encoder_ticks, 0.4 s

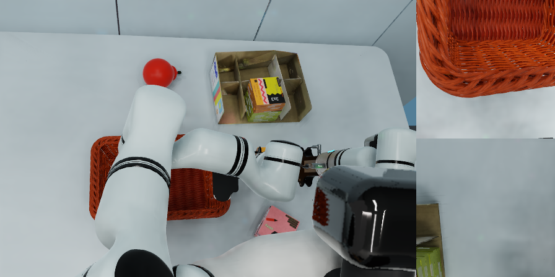R joints 32 86 -149 -110 29 65 -190, 279 -155 87, 30 14 -94, -95 6 -30, 0. L joints -72 -117 153 82 143 69 -13, 284 -58 88, 32 -16 -93, 95 1 33, 0. Camera 3 205 928, 39 -17 -91, -9 -98 15
2415,3024,349,797,2381,2782,-115,0,1229,719,3788,2976,3679,2837,1901,0

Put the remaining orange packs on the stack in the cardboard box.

2560,2952,404,893,2593,2715,-207,0,1169,777,3712,2910,3604,2788,2005,0
